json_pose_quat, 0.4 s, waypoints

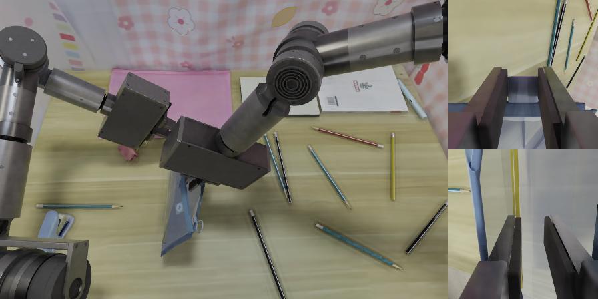R 406 132 113, -2 46 -89, -10 -89 -45, 12. L 533 148 85, -7 -81 -58, 15 -58 80, 16. Camera 212 81 586, 49 -4 -87, -4 -100 2
{"right": {"position": [0.406, 0.132, 0.113], "rotation": [0.235, -0.971, 0.047, 0.021], "gripper": 0.012}, "left": {"position": [0.533, 0.148, 0.085], "rotation": [0.453, 0.887, 0.051, -0.068], "gripper": 0.016}}

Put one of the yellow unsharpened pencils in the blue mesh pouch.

{"right": {"position": [0.445, 0.098, 0.162], "rotation": [0.236, -0.970, 0.048, 0.023], "gripper": 0.011}, "left": {"rotation": [0.450, 0.889, 0.049, -0.073], "gripper": 0.000}}
